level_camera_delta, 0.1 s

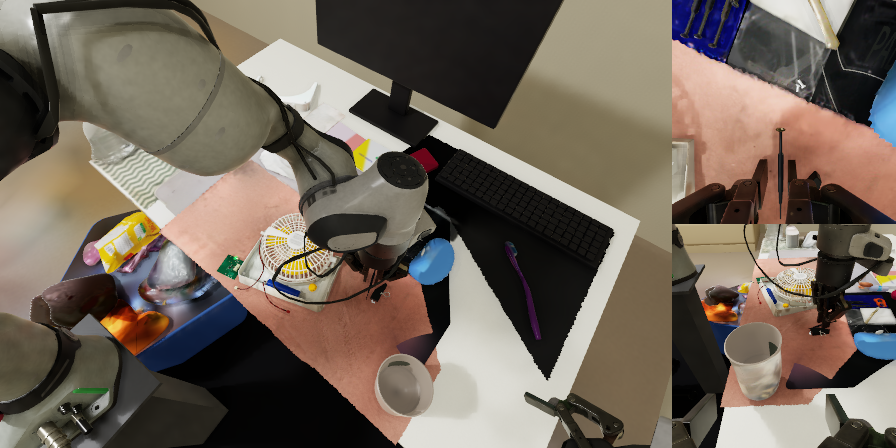R 238 540 5, -62 57 53, 65 0 76, 88. L 78 699 284, -1 100 -3, 95 0 -30, 20. Camera 715, 0 86 52, 100 0 0

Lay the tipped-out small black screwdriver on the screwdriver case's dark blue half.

R500500500 L505504506503500499501
